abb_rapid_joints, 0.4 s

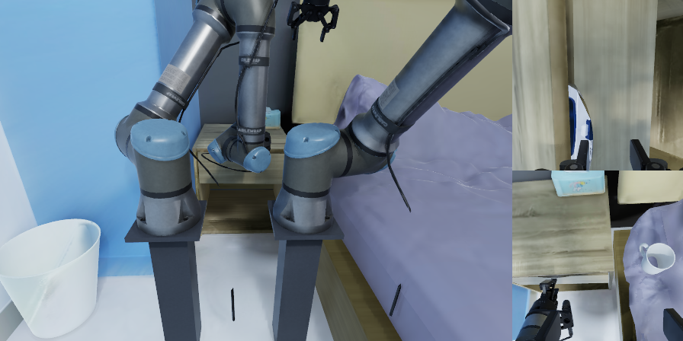R joints -73 -54 -110 -77 84 16, 379 -224 426, 50 2 -87, -1 -100 -3, 87. L joints 35 -52 143 -211 -53 44, 495 -29 -31, 71 0 -71, -71 0 -71, 40. Camera -563 -1 375, 91 -7 -40, -6 -100 3
T_ROB_R: MoveAbsJ [-73.3,-54.5,-110.2,-77.4,83.7,15.8], vmax, fine, tool0;
T_ROB_R: g_MoveTo 87.0;
T_ROB_L: MoveAbsJ [34.8,-51.9,143.5,-210.9,-53.0,44.4], vmax, fine, tool0;
T_ROB_L: g_MoveTo 39.5;

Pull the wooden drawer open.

T_ROB_L: MoveAbsJ [37.1,-47.8,140.5,-213.5,-54.2,46.8], vmax, fine, tool0;
